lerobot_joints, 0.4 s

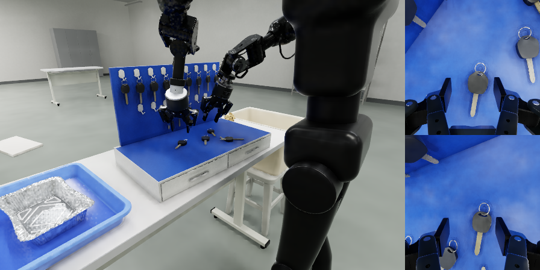R joints 69 -15 -6 76 -30 -6 -44, 414 -54 129, 34 14 -93, -32 -91 -25, 57. L joints -68 16 1 -62 -63 37 10, 409 118 131, 28 -32 -91, -84 -54 -7, 56. Camera -186 624 410, 64 -67 -36, -72 -69 0
{"right_j1.pos": 68.6, "right_j2.pos": -15.0, "right_j3.pos": -5.6, "right_j4.pos": 75.8, "right_j5.pos": -29.7, "right_j6.pos": -6.0, "right_j7.pos": -44.3, "right_grip.pos": 65, "left_j1.pos": -68.1, "left_j2.pos": 15.7, "left_j3.pos": 1.3, "left_j4.pos": -61.9, "left_j5.pos": -63.3, "left_j6.pos": 37.5, "left_j7.pos": 9.6, "left_grip.pos": 64}

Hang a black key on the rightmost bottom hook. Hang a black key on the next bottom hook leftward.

{"right_j1.pos": 72.4, "right_j2.pos": -13.1, "right_j3.pos": -10.2, "right_j4.pos": 73.0, "right_j5.pos": -22.0, "right_j6.pos": -6.1, "right_j7.pos": -43.2, "right_grip.pos": 66, "left_j1.pos": -70.4, "left_j2.pos": 12.9, "left_j3.pos": 3.7, "left_j4.pos": -57.8, "left_j5.pos": -61.9, "left_j6.pos": 37.7, "left_j7.pos": 14.3, "left_grip.pos": 65}
